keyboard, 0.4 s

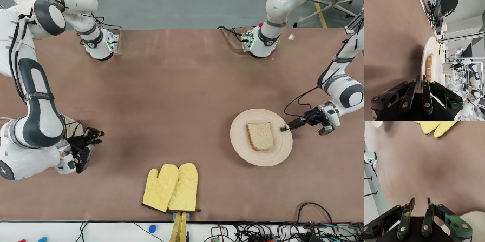R -393 773 197, 29 83 48, -45 56 -70, 38. L 498 852 255, -84 45 -29, -45 -89 -8, 9. Camera 938, -2 94 33, 100 2 0

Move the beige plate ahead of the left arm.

L> d47 r1 s5 q2 x9
